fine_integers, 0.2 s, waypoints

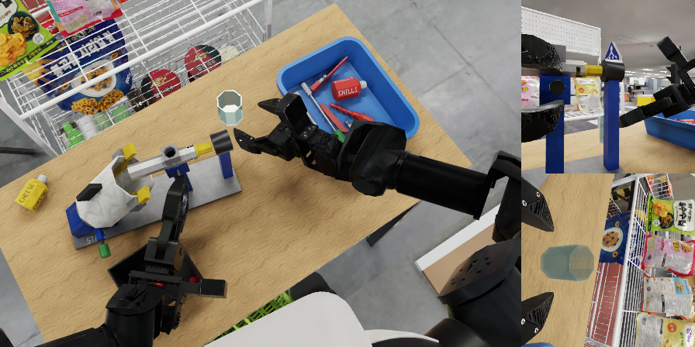R 565 -255 64, 85 22 -48, 25 -97 0, 79. L 478 -46 157, 72 -70 0, 0 0 -100, 34. Camera 137 6 1077, 28 -19 -94, -57 -82 0
56526,-25508,6394,-25780,-3246,-15302,7883,47786,-4611,15671,-7388,17527,-17516,3373

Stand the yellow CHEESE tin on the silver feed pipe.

56513,-25494,6374,-25783,-3243,-15302,7922,47759,-4462,15749,-7306,17523,-17539,3530
